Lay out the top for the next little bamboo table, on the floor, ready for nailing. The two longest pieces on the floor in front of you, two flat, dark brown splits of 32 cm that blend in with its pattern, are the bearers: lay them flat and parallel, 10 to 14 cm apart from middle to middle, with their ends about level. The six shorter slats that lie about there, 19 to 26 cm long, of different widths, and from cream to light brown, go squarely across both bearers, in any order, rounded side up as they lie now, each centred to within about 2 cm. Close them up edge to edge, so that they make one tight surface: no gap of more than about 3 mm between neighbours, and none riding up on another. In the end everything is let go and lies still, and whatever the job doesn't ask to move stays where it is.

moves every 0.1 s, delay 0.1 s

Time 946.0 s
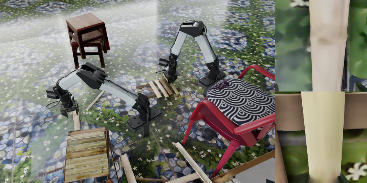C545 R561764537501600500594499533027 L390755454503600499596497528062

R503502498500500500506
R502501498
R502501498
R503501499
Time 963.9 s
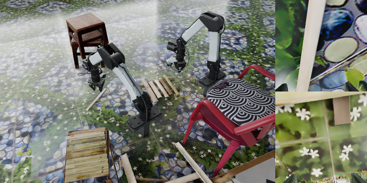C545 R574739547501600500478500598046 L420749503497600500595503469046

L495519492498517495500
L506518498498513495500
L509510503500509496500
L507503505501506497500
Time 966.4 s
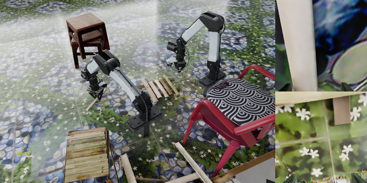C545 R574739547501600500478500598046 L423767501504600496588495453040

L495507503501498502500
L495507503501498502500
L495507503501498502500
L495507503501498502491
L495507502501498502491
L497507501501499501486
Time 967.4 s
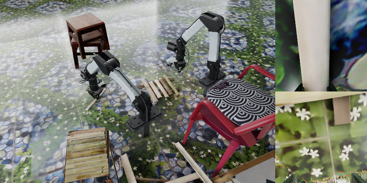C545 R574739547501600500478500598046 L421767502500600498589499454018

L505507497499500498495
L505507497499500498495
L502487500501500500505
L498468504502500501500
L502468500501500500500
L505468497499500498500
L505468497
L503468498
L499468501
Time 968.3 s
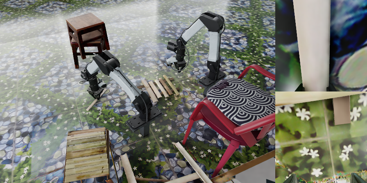C545 R574739547501600500478500598046 L423767501503600496589495454018

L497468503
L496468503
L496468503
L495470505502500503500
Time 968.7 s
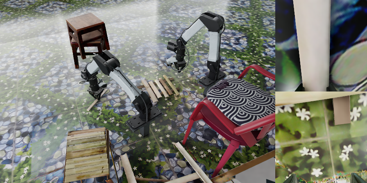C545 R574739547501600500478500598046 L424765500504600495589494454018

L495476505503500503500
L497486503
L500497499
L503504498
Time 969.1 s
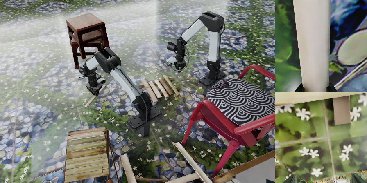C545 R574739547501600500478500598046 L421758502501600499589499454018

L503505498
L501504499
L500503500
L500503500
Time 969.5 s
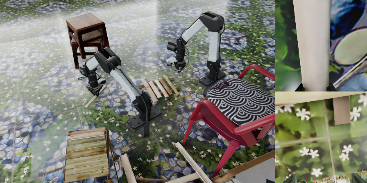C545 R574739547501600500478500598046 L422758501502600498589497454018

L499503500
L499503500
L499503500
L499503500
L509498502500498500500
L519494504500495500500
L545489509500488500500
L563478519501482502500
L573474528503477505500
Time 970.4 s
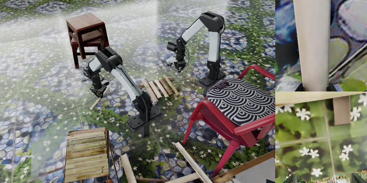C545 R574739547501600500478500598046 L436760499506600493592491461018

L575478533505472506500
L575486530505468506500
L576492526504466505500
L577493526504465504500
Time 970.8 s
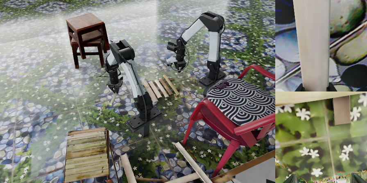C545 R574739547501600500478500598046 L465756506504600493598495482018

L577491527505464504500
L578490528505464504500
L578490527505463504500
L565503522504467503500
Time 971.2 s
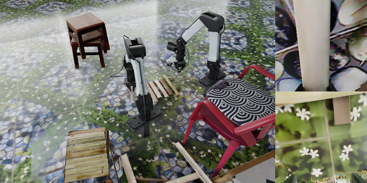C545 R574739547501600500478500598046 L493756512502600494600499508018

L553514517503470503500
L528520513503477502500
L509524510502483502500
L498516509502489502500
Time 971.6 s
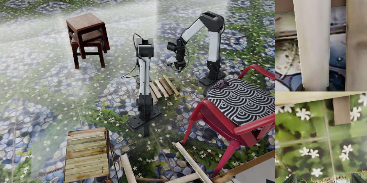C545 R574739547501600500478500598046 L508761514502600495596499530018

L496508510503494503500
L496502511503497503500
L496501509503498503500
L495505508502499502500
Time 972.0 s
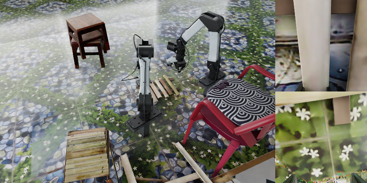C545 R574739547501600500478500598046 L508762515502600497594499533018

L495509507502499502500
L496509505501499502514
L496507503501499502512
L496504503501499502507
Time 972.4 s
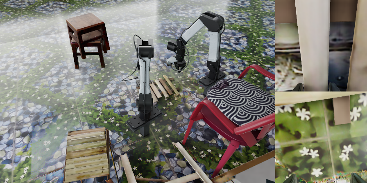C545 R574739547501600500478500598046 L508764516502600498594499533029

L496503503
L496502502
L496502501
L496502501
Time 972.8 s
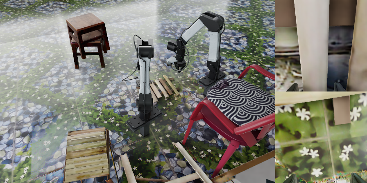C545 R574739547501600500478500598046 L508764516502600499594499533029

L496502501
L497502501
L498500502
L499499502
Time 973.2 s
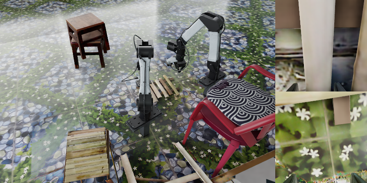C545 R574739547501600500478500598046 L507765516501600498594500534029

hold
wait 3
L500486502501500500500
L500471506503500500500
L500463505502502500500
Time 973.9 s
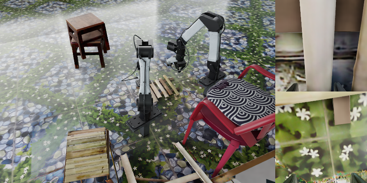C545 R574739547501600500478500598046 L507764516500600498594500534029

L499456505503503500500
L498466503503515499500
L496479499502527498500
L494490494501543498505
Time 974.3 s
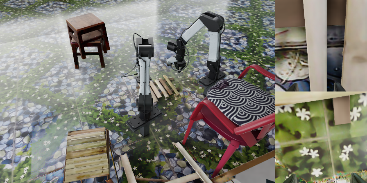C545 R574739547501600500478500598046 L506756518501600501597499526029

L494494491501554497505
L495495490503561496510
L497495491504565495507
L498494494507567494509
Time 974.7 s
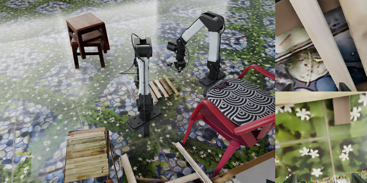C545 R574739547501600500478500598046 L502757514503600498597497477040

L498492498509568493506
R495513493499497504500 L499492499511567493500
R491525485498493509500 L499492501512566493500
R487546479496490512500 L502499502511555494500
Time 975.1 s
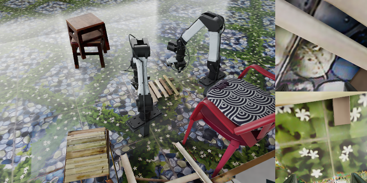C545 R575741546499600500477500597046 L499759512508600498567493426045

R481561477495488515500 L504507503510544495500
R479559486497490513500 L506512503508529496500
R478548496500494512500 L508516500504518496500
R475527506503496512500 L508516496502511496500
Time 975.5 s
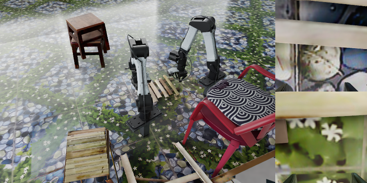C545 R575761538494600494470504595046 L498762514510599503538499408045

R478515507503497510500 L508513495501507496500
R484510503501497507500 L508510497501505496500
R490512499500498504500 L508510497501504496500
R494513497499498502500 L508511496500503495500
